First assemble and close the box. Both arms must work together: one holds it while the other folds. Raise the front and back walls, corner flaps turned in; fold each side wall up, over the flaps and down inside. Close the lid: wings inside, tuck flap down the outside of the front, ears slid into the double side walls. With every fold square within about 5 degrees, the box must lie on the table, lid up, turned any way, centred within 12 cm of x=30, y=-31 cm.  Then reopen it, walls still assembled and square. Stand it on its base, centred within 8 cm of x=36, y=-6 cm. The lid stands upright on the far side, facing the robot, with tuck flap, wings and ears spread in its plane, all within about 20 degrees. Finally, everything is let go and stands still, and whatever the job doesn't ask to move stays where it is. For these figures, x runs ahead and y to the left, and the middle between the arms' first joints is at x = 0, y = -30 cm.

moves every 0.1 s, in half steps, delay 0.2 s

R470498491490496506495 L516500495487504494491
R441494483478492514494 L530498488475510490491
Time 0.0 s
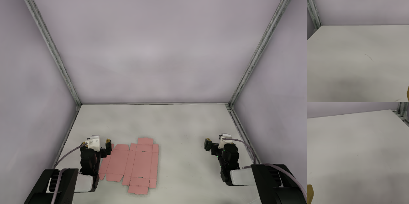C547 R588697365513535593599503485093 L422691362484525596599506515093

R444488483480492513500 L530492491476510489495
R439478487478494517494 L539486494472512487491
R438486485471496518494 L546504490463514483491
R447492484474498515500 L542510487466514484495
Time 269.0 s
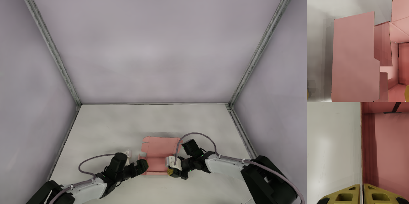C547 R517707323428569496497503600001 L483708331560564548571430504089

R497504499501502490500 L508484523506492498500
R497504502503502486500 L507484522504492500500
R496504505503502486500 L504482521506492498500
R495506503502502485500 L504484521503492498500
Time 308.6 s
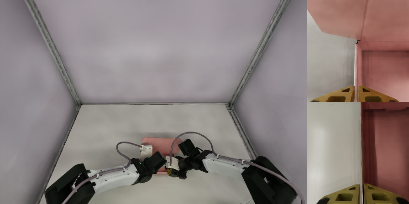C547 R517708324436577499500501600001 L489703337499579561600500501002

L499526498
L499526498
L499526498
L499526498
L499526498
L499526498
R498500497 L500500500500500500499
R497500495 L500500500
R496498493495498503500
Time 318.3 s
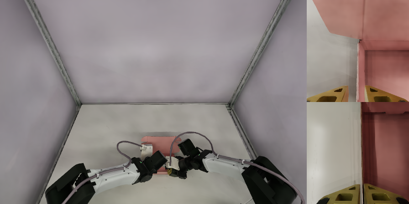C547 R518708325438579500501500600001 L489703337499580560600500502014

hold
hold
L500500500500500500486
L500500500500500500486
hold
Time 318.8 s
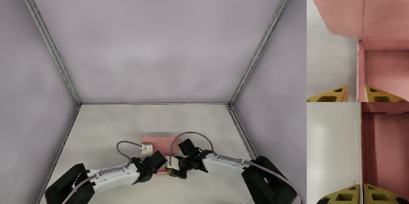C547 R518708325438579500501500600001 L489703337499580561600500502008

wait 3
L500502500
L498506501
L498508501
L500510500
L500512500
L500512500
L500514500
L500516500
L500516500
L500518500
L502520499
L500522500
L500522500
L499524498
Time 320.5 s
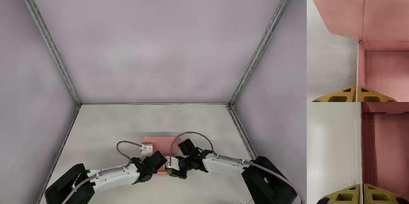C547 R518708325438579500501500600001 L489703337499580561600500502000

L499526498
L499528498
L497528499
L497528499
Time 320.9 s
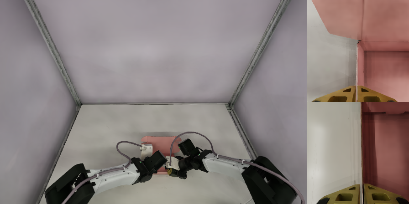C547 R518708325438579500501500600001 L489703337500579561600499502000

L497530499
L499530498
L498530497
L498530497
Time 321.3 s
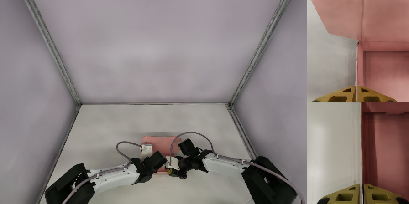C547 R518708325438579500501500600001 L489703338500579561600499502000

L496530498
L496530498
L496530498
L496530498
L496530498
L496530498
L498526497
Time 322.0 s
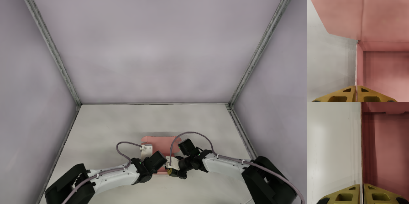C547 R518708325438579500501500600001 L489703338500579561600498502000

L500516500
L499512498
L496510498
L496508498
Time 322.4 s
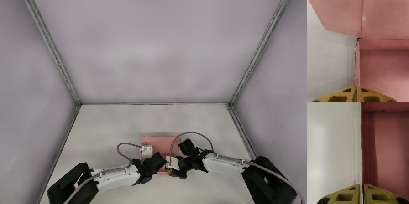C547 R518708325438579500501500600001 L490706338500579561600499502000

L496506498
L496506498
L498506497
L498506497
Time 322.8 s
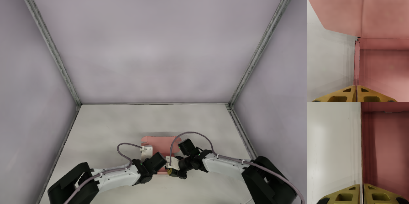C547 R518708325438579500501500600001 L490706338500579561600499502000

L496506498
L496506498
L496506498
L498506497
L498506497
L496506498
L496506498
L496506498
L496508493497502502500
L495512492495500503500
L492516488493502504500
L491518487492502505500
L489522486490502506500
L486526483488502508500
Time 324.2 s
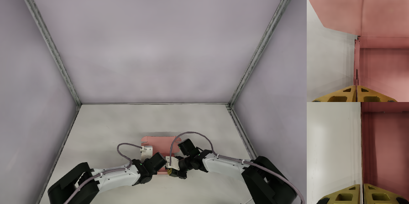C547 R518708325438579500501500600001 L490706337500579561600499502000

L486524483490502506500
L488524481490502506500
L488524481490502506500
L486524483488502508500
L486524483489502509500
L486524483488502508500
L486524483490502506500
L486524483490502506500
L488524481488502508500
L491514487492502505500
L494502490495502503500
L497490495497500502500
L499480498500500500500
L486470497
L471460495
L468462499505516497500
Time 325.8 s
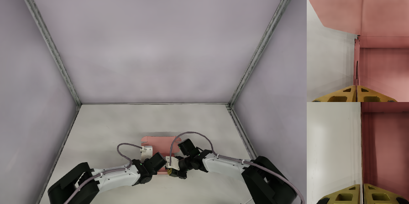C547 R518708325438579500501500600001 L489706337500580561600499501000

L468472506510532494500
L476488511513546494500
L497486521517554489500
L515476526522560483500
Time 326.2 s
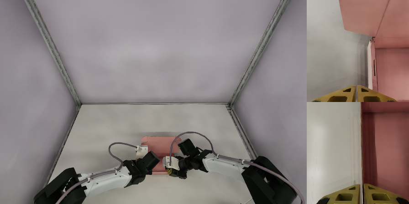C547 R518708325438579500501500600001 L484704337504579561600497498000

L521468529526564481500
L524464530529566479500
L527460530529566479500
L527458528531568478500
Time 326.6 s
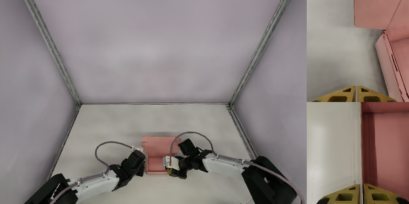C547 R518708325438579500501500600001 L478707338522577560596493474000

L529456527533570477500
L528456522533570477500
L527460520534570478500
L526470514532572479500
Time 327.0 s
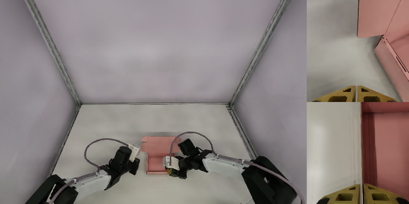C547 R518708325438579500501500600001 L476707342542570558587488451000

L523476509530572481500
L520476506530572481500
L523468509534572478500
L522460516535572477500
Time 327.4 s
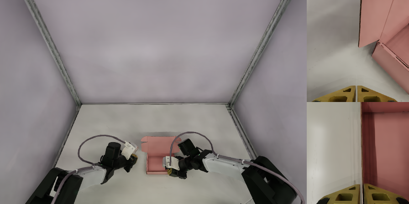C547 R518708325438579500501500600001 L475708345561562549570486430000

L519454519538572478500
L514460515535572477500
L510472501529570479500
L513484509518554484500
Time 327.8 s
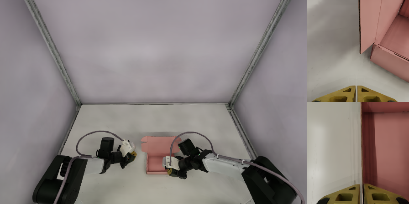C547 R518708325438579500501500600001 L475706349577552536547491412000

L515490516510538486500
L517492522504524488500
L513492525501516490500
L510492520499512491500
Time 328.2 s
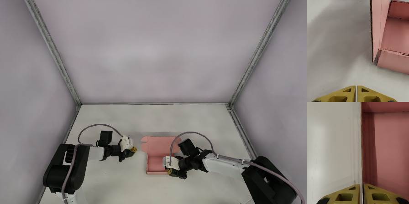C547 R518708325438579500501500600001 L475706355586546524528498404000

L512490516499510491500
L515490509499510491500
L520490506496508491500
L520488506496508491500
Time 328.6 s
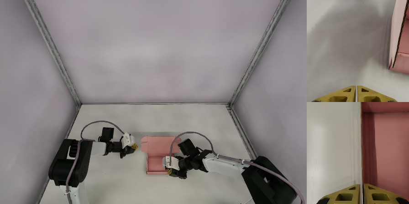C547 R518708325438579500501500600001 L476707359586545522525499403000

L522488508499508491500
L524486508499508491500
L525486505499508491500
L522486508499508491500
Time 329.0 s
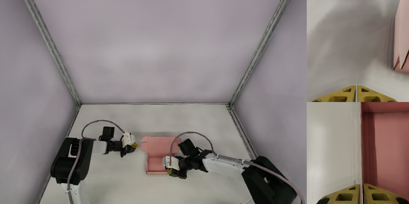C547 R518708325438579500501500600001 L476707361587545522525499403000

L519484507502506492500
L516484506502506492500
L515484502500506493500
L514486500500506493500
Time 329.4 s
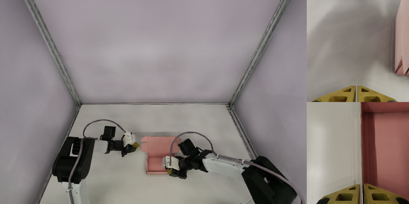C547 R518708325438579500501500600001 L477708362587545521525498403000

L514486500500506493500
L514486500500508493500
L514486500500508493500
L514486500500508493500
L514486500500508493500
L515488497500508493500
L515488497500508493500
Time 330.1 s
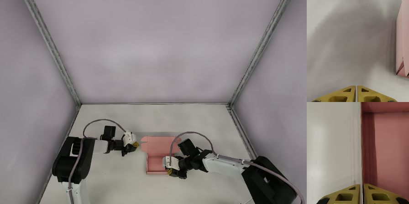C547 R518708325438579500501500600001 L478707362587545521525498403000

L515488497500508493500
L515488497500508493500
L515488497500508493500
L512488497500506493500
L508492497498504494500
L505494497
L503496498
L502496499
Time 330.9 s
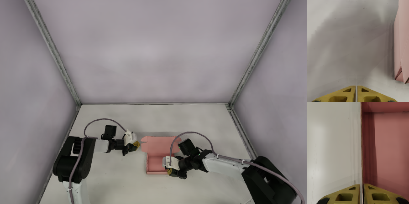C547 R518708325438579500501500600001 L479706362588543520523498403000

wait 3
L509496496502506485500
L515496493505510471500
L522496490505510475500
L525494484504506483500
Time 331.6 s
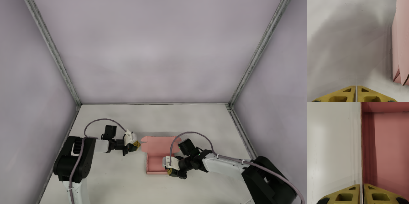C547 R518708325438579500501500600001 L480706362590539518521497402000

L524490485503502491500
L522492486504502495500
L512494490
L506496491
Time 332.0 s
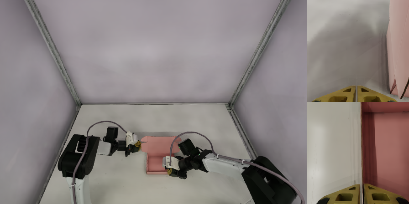C547 R518708325438579500501500600001 L484706361594531515517497402000

L498496478
L492496465
L489490457
L486476459
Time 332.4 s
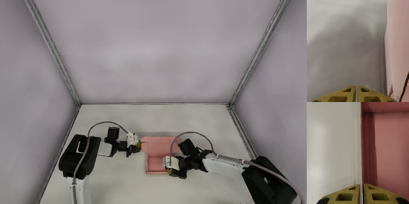C547 R518708325438579500501500600001 L485706359594531515517496402000

L492464458511498498500
L497462454511498498500
L501468464511498498500
L510470472509498499500
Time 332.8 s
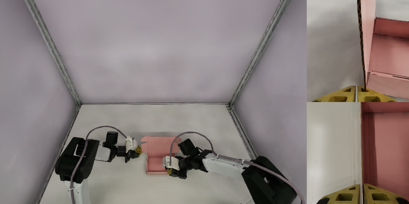C547 R518708325438579500501500600001 L484706352594531514517493402000

L516472478510498501500
L515474479510498501500
L513476487510496501500
L511476495511494502500
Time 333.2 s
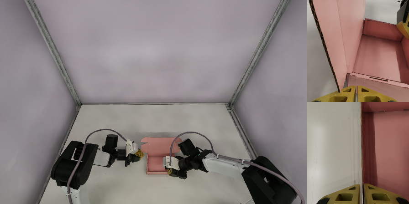C547 R518708325438579500501500600001 L486705346594530513516492402000

L513478499511494502500
L508480502511494502500
L507482503511492502500
L507484503511492502500
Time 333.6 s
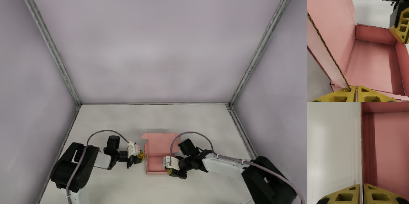C547 R518708325438579500501500600001 L489703344595530511514493401000

L507486503509492503500
L505484504511492502500
L500486507509492503500
L497486507509492503500
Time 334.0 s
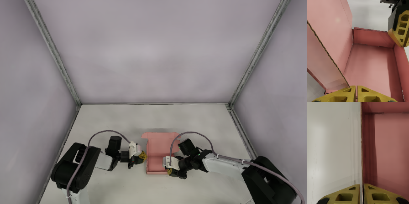C547 R518708325438579500501500600001 L491703343595530511514493401000

L495486508509492503500
L497486507508492502500
L497486507508492502500
L496486505511492502500
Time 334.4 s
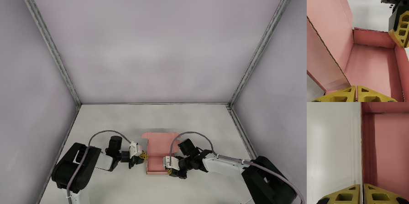C547 R518708325438579500501500600001 L491703343595530512515493401000

L494486506509492503500
L494488506509494503500
L494486506509494503500
L494486506509494503500
